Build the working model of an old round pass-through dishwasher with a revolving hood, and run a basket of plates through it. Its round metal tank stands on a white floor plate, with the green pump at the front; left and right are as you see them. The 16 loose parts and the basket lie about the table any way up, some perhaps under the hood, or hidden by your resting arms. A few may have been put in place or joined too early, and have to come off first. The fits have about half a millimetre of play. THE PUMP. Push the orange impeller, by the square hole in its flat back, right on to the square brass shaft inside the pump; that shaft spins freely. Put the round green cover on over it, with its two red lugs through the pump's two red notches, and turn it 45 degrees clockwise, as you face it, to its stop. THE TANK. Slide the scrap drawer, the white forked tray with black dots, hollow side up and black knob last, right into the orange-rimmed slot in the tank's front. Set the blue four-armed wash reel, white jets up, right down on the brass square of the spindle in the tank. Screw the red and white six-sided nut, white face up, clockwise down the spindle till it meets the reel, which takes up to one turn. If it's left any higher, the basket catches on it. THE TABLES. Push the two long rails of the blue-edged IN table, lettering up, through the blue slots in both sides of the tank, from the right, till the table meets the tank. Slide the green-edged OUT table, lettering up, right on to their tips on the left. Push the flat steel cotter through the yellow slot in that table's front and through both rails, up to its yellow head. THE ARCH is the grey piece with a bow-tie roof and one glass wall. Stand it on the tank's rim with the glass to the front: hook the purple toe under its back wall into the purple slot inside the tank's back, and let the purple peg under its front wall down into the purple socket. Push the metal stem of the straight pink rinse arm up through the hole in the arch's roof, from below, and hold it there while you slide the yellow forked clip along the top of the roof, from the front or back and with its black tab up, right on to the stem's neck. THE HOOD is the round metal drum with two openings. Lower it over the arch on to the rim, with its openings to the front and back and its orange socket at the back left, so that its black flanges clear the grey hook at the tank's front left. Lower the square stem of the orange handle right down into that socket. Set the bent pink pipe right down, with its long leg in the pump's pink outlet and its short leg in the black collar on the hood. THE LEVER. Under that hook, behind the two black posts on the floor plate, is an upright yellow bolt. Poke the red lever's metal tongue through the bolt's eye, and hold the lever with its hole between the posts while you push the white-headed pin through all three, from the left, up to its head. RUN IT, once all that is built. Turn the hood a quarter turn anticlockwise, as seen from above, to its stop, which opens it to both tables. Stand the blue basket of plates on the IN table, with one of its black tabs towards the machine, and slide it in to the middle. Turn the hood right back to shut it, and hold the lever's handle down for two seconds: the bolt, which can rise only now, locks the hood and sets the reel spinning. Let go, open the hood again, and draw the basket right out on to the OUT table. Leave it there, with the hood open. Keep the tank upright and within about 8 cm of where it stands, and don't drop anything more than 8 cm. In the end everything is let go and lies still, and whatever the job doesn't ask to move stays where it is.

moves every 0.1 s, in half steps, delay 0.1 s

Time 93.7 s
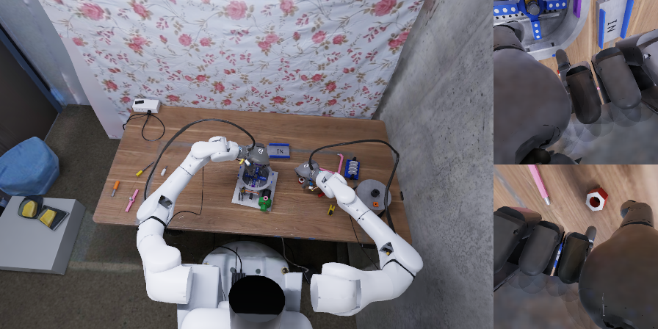C559 R577797409525596506523500403042e627724299 L521775411487596523585499553045e429731341

R514550535
R515548529498498500500
R513540517
R510534508
